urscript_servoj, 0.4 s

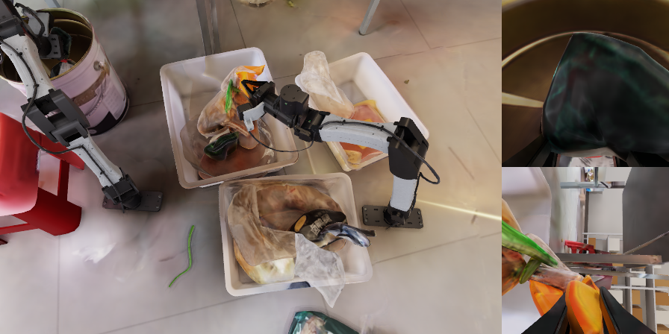R joints 64 112 85 22 12 -90, 300 74 282, 62 78 -8, 5 7 100, 21. L joints 36 109 120 -65 15 25, 410 694 271, 60 11 -79, 12 -99 -5, 42. Camera -282 28 1020, 39 2 -92, 6 -100 1
servoj([1.1083, 1.9548, 1.4902, 0.3803, 0.2103, -1.5627]) # right
rq_move(200) # right
servoj([0.6302, 1.9077, 2.0865, -1.1362, 0.2657, 0.4428]) # left
rq_move(145) # left

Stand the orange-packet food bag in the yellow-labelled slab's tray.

servoj([1.1083, 1.9547, 1.4911, 0.3803, 0.2102, -1.5627]) # right
rq_move(255) # right
servoj([0.6088, 2.0030, 1.9798, -1.0388, 0.2669, 0.4836]) # left
rq_move(173) # left
